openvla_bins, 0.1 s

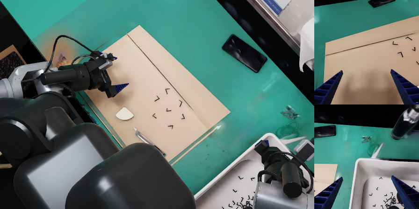R 366 147 907, 36 -28 89, 73 67 -9, 103. L -130 -119 1092, 73 -22 65, 42 89 -17, 103. Camera 1149, 0 -17 -98

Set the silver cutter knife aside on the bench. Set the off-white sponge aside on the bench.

121 127 129 126 125 119 240 128 133 128 127 127 131 241
